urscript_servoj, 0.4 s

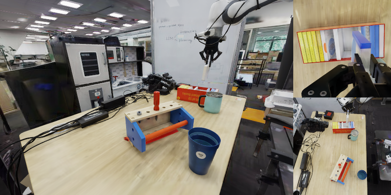R joints 84 -51 -99 -110 -57 112 -86, 530 -303 261, 3 -5 -100, -100 0 -3, 18. Camera 313 604 342, 60 -72 -34, -77 -64 -1
servoj([1.4591, -0.8838, -1.7305, -1.9280, -0.9914, 1.9490, -1.4969])
rq_move(204)

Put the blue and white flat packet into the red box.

servoj([1.5527, -0.9660, -1.8012, -1.8454, -1.0149, 1.9213, -1.6068])
rq_move(255)
